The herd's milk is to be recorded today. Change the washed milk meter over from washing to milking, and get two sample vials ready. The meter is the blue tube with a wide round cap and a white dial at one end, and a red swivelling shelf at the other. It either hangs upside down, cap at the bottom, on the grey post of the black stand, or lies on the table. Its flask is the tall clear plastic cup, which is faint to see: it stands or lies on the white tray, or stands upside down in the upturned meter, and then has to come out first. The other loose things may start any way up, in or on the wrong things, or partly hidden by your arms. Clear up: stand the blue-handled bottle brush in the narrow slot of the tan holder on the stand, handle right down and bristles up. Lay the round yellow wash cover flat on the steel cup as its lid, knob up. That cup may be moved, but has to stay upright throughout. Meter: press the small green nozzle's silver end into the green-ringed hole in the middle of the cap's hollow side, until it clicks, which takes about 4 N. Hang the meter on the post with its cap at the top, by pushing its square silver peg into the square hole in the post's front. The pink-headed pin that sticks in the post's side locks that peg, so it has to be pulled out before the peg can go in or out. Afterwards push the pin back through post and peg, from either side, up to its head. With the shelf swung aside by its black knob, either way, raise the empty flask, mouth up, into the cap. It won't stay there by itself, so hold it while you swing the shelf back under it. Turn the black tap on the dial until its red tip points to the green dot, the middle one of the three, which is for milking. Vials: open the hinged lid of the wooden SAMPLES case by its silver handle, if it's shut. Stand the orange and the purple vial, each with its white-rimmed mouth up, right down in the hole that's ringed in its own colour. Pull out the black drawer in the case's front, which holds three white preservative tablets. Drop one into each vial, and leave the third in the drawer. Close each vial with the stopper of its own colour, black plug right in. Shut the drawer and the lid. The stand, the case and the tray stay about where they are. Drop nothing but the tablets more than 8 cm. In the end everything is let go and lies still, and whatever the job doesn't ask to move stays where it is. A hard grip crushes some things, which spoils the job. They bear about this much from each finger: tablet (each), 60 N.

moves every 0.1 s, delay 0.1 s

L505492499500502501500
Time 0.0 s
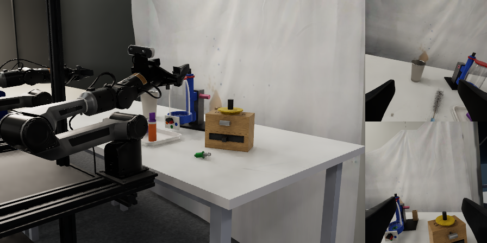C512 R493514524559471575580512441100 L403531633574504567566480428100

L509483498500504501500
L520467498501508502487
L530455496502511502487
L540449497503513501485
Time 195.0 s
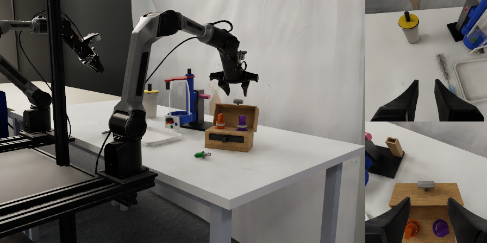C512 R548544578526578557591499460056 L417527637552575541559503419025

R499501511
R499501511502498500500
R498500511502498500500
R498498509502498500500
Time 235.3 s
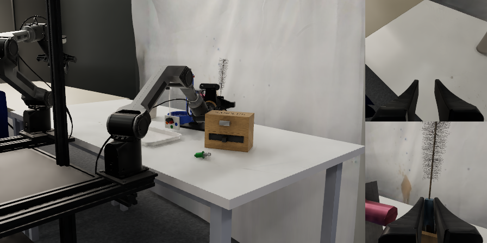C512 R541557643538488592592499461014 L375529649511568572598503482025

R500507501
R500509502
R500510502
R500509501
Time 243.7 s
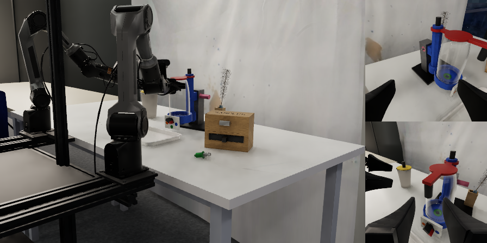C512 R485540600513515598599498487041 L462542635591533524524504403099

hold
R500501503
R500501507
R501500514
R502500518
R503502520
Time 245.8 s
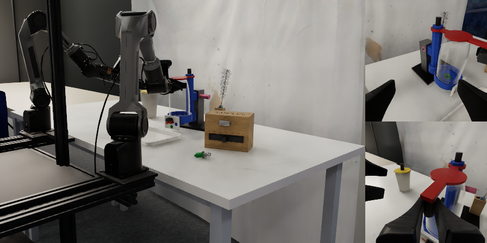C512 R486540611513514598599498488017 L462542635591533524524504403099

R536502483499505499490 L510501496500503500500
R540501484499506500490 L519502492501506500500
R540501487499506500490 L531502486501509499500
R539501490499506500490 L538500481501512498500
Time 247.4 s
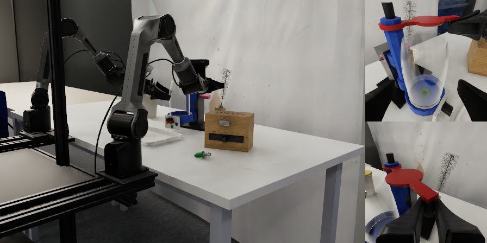C512 R525539608528513595596499472017 L488551623594535500498503400099

R511500507 L504494500
R508500507499501500490 L504494500
R508500507 L504494500
R508500507 L504494500
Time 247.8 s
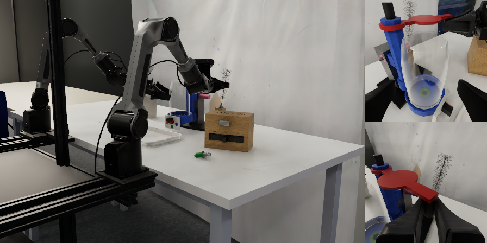C512 R528539610529513595596499471017 L488551623594535500498503400099

R507500506 L504494500
R506500506499500500490 L503495500
R506500506 L502496499
R506500506500501500490 L501498499
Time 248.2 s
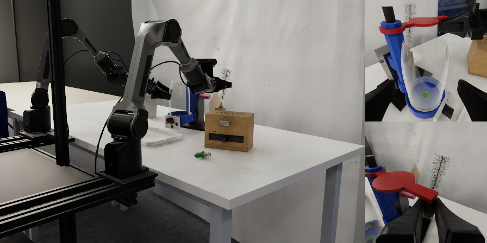C512 R531539612530513595595499470017 L489550623594534500498504400099

R504500504
R502500502 L501498500
hold
hold
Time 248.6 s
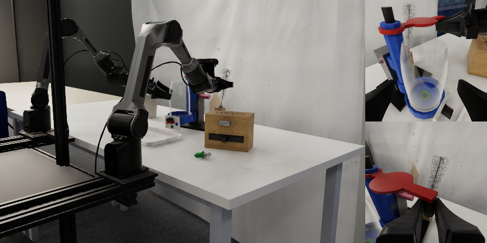C512 R532539613530513594595499470017 L489550623594534499498504400099

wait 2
L504499502
L507500502
L512503502499500500500
L515506502
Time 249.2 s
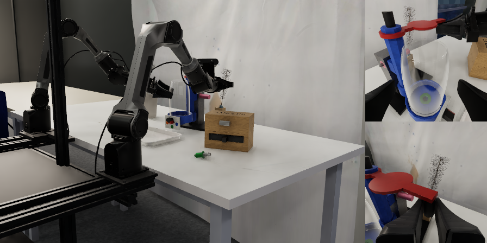C512 R533539613530513594595499470017 L491549623595532499498504400099

L511506502
L510506502
L509506501
L509507501
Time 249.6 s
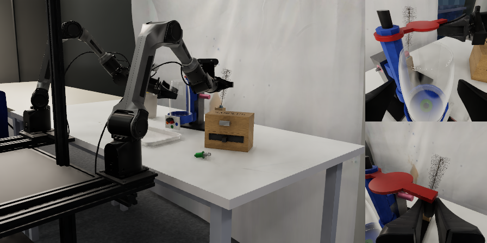C512 R533539613530513594595499470017 L495550623595532499497504400099

L508507501
L507506501
L507506501
L507506501
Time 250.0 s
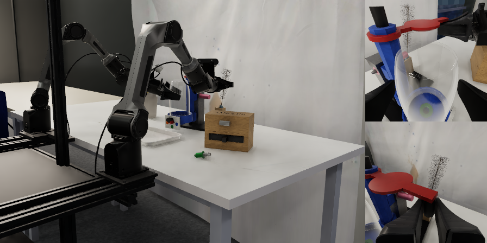C512 R533539613530513594595499470017 L499551623595532499497504400099

L504505501
L501504501
L500504501499499502460
L500503501499499501460
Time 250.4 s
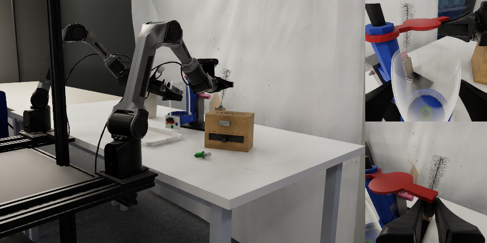C512 R533539613530513594595499470017 L500552623595532499497504400092

L499503502499499501460
L499503501499499501460
L499503501499499501460
L499503501
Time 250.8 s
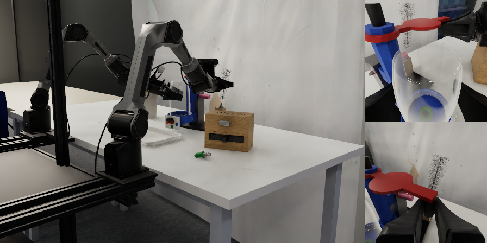C512 R533539613530513594595499470017 L500551623595532499498504400084

L499504501
L499504501
L499503501
L499503501
L499503501
L499503501
L499503501
L499503501
L499503501
L499503501
L499503501
L499503501
L499499500
L499495500
L499488500
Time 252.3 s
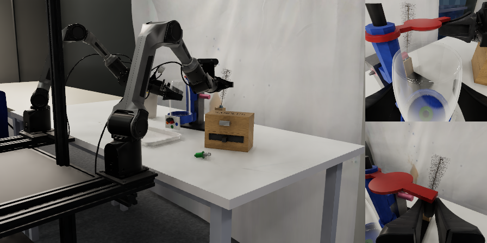C512 R533539613530513594595499470017 L500551623595532499498503400084

L498481499
L494473499498498501490
L491464498497496499490
L484458497492493499490
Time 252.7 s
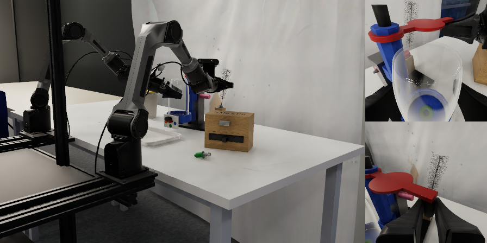C512 R532539613530514594595501469017 L499549625593536501501501400084

L479457496488490499490
L476464497486488500490
L477470498485487501490
L479478499484486502490
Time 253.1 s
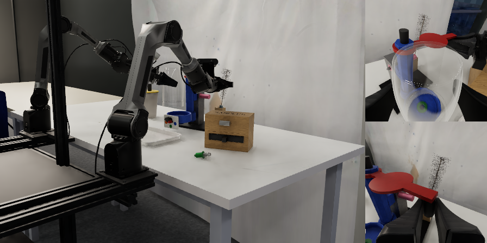C512 R532539613530513594595499470017 L492539625592539509514489402084

L481483499483486502490
L483489498483487502490
L485492498483487502490
L487495497483487503490
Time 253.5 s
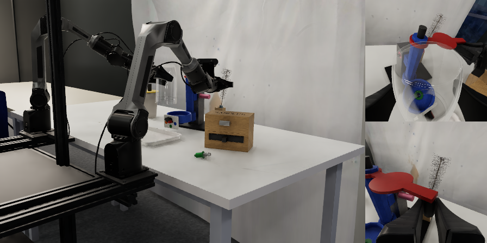C512 R532539613530513594595499470017 L486537625587547517532472410084

L488496496482488503490
L490496495482488503490
L492495494483488502490
L494494493483489502490
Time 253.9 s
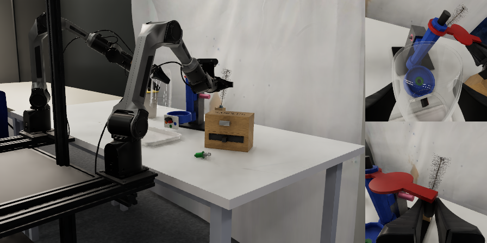C512 R532539613530513594595499470017 L481542625579558520550458424084

L495494492483489502490
L496496491483489502490
L496497490483489502490
L497499489483489503490
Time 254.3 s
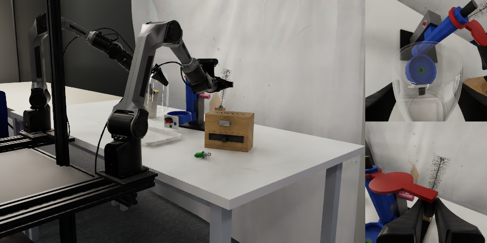C512 R532539613530513594595499470017 L478545623571568518564449442084

L497501488483489503490
L498503486483489504490
L498506486483489504490
L498506485483489505490
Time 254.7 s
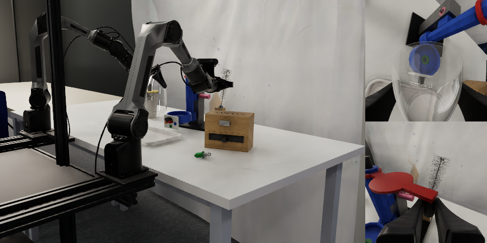C512 R532539613530513594595499470017 L475549619563576514575445463084

L498506484483489505490
L498505483483488505490
L498505483484488505490
L498504482484488505490
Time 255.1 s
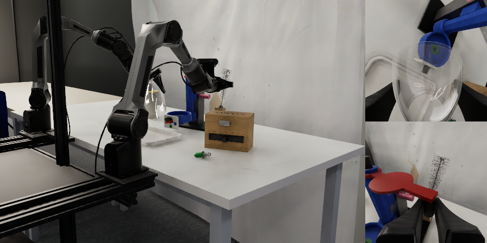C512 R532539613530513594595499470017 L473553614554584507584447486084

L497504482484489505490
L497504481483489506490
L497505481483489506490
L497504481484488506490
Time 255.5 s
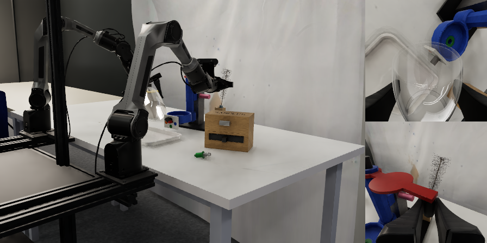C512 R532539613530513594595499470017 L470557608545589498589455508084

L497504481484487507490
L497504481485487507490
L496504480485488508490
L495504480485488508490
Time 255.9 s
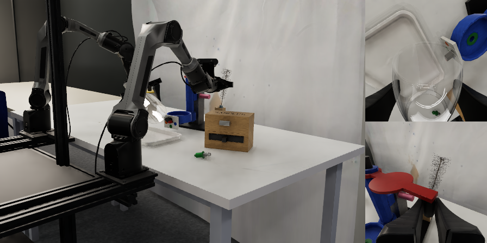C512 R532539613530513594595499470017 L468561603537592488590468530084

L495504481486488508490
L497509485489490506490
L498513488492493505490
L500517492495496502490
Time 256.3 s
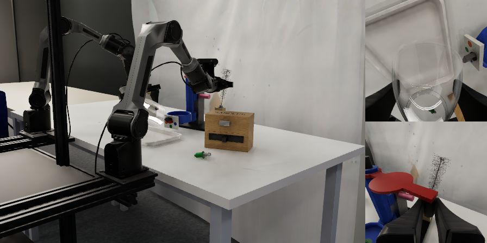C512 R532539613530513594595499470017 L466565597530593479587483546084

L500521495
L502515498
L504513499
L504511500501501497490
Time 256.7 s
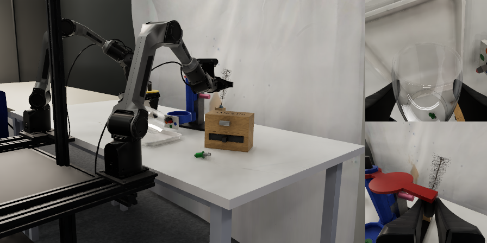C512 R532539613530513594595499470017 L465571596527593476586488550084

L504511500501502497490
L503510500501502497490
L503508500501501497490
L503507500
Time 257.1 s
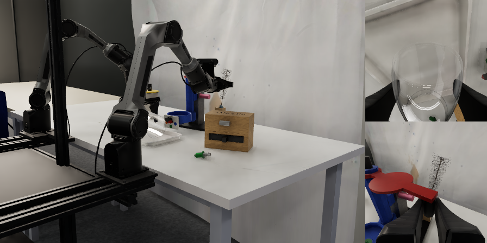C512 R532539613530513594595499470017 L465575596527593476586488550084

L503505500
L503505500
L503505500
L503505500
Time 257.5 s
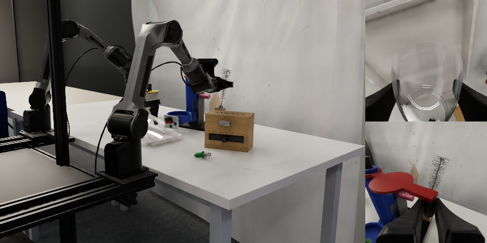C512 R532539613530513594595499470017 L465578596528593476586487550084

L502502500
L501502500
hold
hold
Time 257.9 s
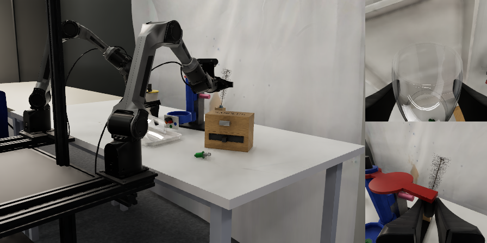C512 R532539613530513594595499470017 L466578596529593476585487550084

hold
hold
hold
hold
hold
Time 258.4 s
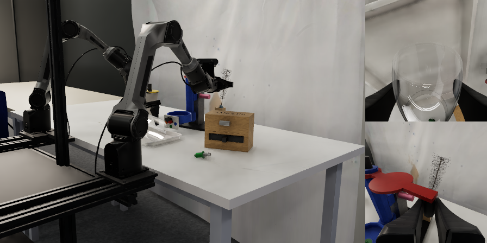C512 R532539613530513594595499470017 L466578596530593476586485550084

hold
hold
L499501500500501501516
L499500500500501501516
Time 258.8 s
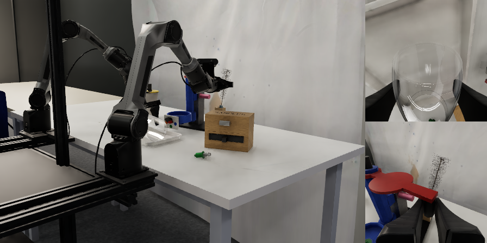C512 R532539613530513594595499470017 L466578596530593477586485549085

L499500500500501501513
hold
hold
hold
L499494501
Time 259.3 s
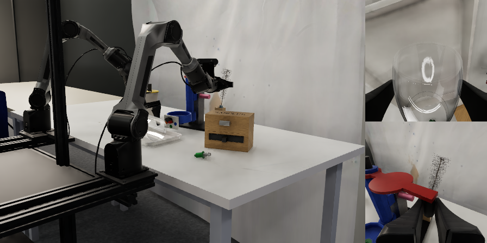C512 R532539613530513594595499470017 L466579596529593477586485549099

L498489502
L496480505
L494470507
L494463507501500498500
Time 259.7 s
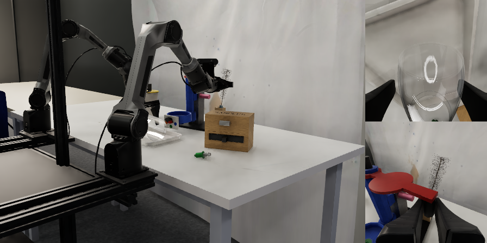C512 R532539613530513594595499470017 L464577596527593476587486547099

L494461508501501497500
L496465502504506496500
L498468497506510494500
L502471491509513493500
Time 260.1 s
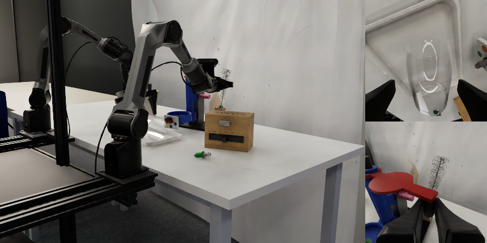C512 R532539613530513594595499470017 L462567597529593478589483543099

L503473485510517492500
L505476481511518492500
L506478480511519491500
L509480478511519491500
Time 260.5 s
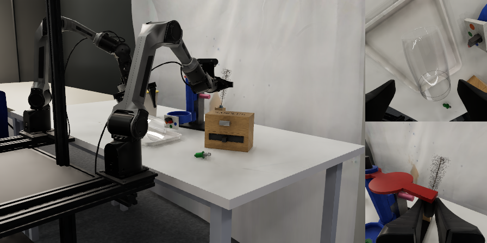C512 R532539613530513594595499470017 L462562592531593482593474524099

L510481477511519491500
L513482476511518490500
L515483475511518489500
L517485474511518488500
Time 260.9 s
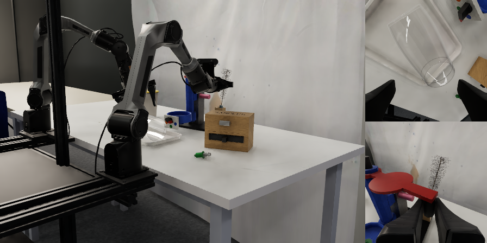C512 R532539613530513594595499470017 L463559584532594486594467499099

L519486473511519488500
L520489472511519489492
L521493471510519490492
L521495470510518490489
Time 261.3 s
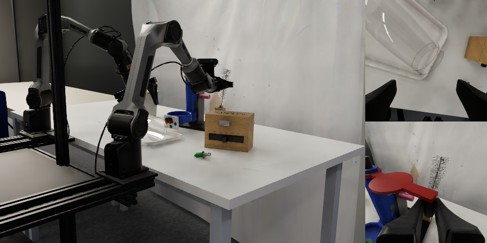C512 R532539613530513594595499470017 L467557575539592490588460474093

L522496470510518490493
L523497470510518490491
L524497470510519489494
L524498470510519489491
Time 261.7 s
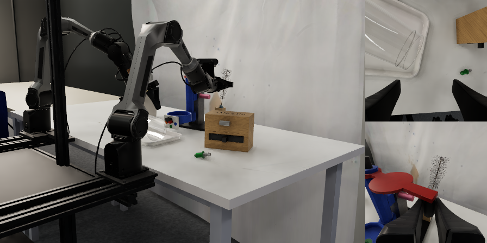C512 R532539613530513594595499470017 L472559565544590492577458451081

L524499470510519489493
L525499471510519490491
L525500471510519490494
L525500472510519490491
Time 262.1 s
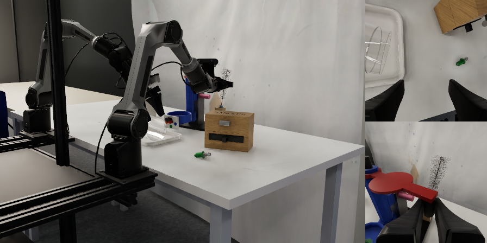C512 R532539613530513594595499470017 L478562556549587492560460431069

L525501472510519489493
L525501474510519489491
L525501474510520490493
L525501475510520490491
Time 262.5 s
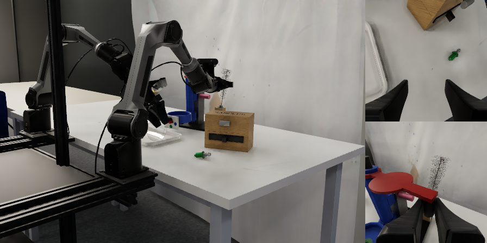C512 R532539613530513594595499470017 L484565548554584492541466415057

L525501476510520490494
L525502477509519489491
L525502479509519489493
L524501480509520490491
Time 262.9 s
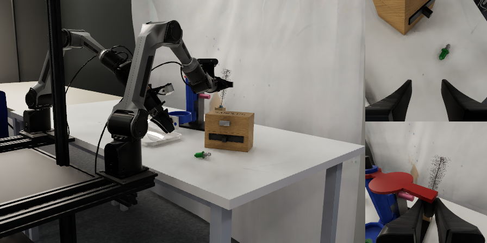C512 R532539613530513594595499470017 L491570542558581490518475405045

L523500481510520490494
L523500483510520490494
L522500485509519490500
L516497489505513492500
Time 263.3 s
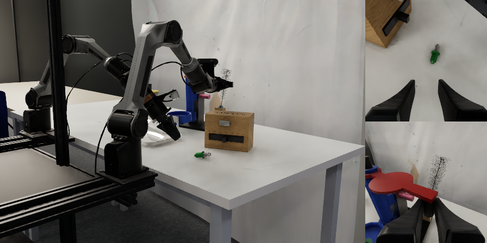C512 R532539613530513594595499470017 L497574536562577485491488401035

L516496492504512492500
L517495494504511492500
L517495494504511492500
L516495496502507494500
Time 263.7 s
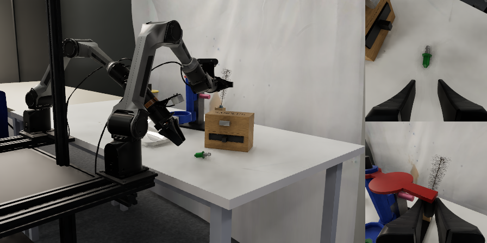C512 R532539613530513594595499470017 L500576533563576482478495403035

L515495498501504495500
L514495499499502496500
L514495498499502496500
L514495498499502496500
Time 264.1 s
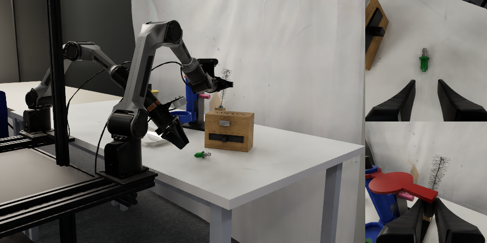C512 R532539613530513594595499470017 L502578532564575481471500404035

L513493499498501497500
L511492500497500497500
L509490501497499497500
L508489501497499497500
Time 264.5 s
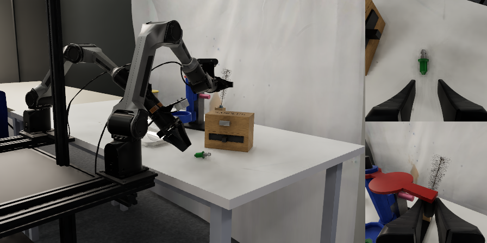C512 R532539613530513594595499470017 L503580532564575480468502405035

L508489500497498497500
L508489500496498497500
L508490500496498498500
L508490501497499498500
